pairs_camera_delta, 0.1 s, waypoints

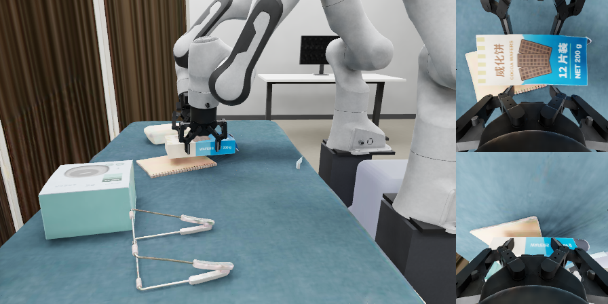R -111 -44 1115, 12 97 -20, 96 -6 26, 85. L -77 -7 1005, -6 85 53, 96 -9 26, 81. Camera 360, 0 -95 -31

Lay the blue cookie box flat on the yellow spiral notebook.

R: position x=-15 y=+3 z=-11 rotation rx=-0.4 ry=-1.7 rz=-1.6 | L: position x=-17 y=-2 z=+0 rotation rx=-0.2 ry=-2.0 rz=-0.5
